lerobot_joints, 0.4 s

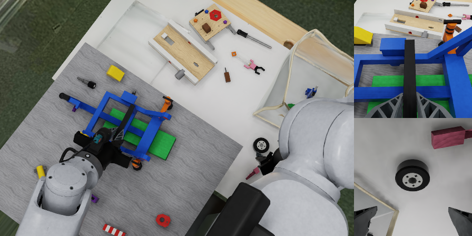R joints 38 31 -136 -116 -118 32 54, 20 -279 82, 44 -23 -87, 46 89 0, 66. L joints 25 -52 13 -97 -54 19 -14, 359 -66 217, 11 -70 -70, -99 -15 0, 12. Camera 124 22 1240, 13 -19 -97, -83 -56 0
{"right_j1.pos": 38.4, "right_j2.pos": 31.5, "right_j3.pos": -136.5, "right_j4.pos": -115.9, "right_j5.pos": -118.3, "right_j6.pos": 32.3, "right_j7.pos": 53.9, "right_grip.pos": 85, "left_j1.pos": 24.9, "left_j2.pos": -52.4, "left_j3.pos": 13.1, "left_j4.pos": -96.5, "left_j5.pos": -54.0, "left_j6.pos": 18.7, "left_j7.pos": -14.4, "left_grip.pos": 15}

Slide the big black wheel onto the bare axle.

{"right_j1.pos": 39.5, "right_j2.pos": 32.9, "right_j3.pos": -136.7, "right_j4.pos": -114.0, "right_j5.pos": -117.8, "right_j6.pos": 31.9, "right_j7.pos": 52.9, "right_grip.pos": 85, "left_j1.pos": 24.9, "left_j2.pos": -52.4, "left_j3.pos": 13.1, "left_j4.pos": -96.5, "left_j5.pos": -54.0, "left_j6.pos": 18.7, "left_j7.pos": -14.4, "left_grip.pos": 0}
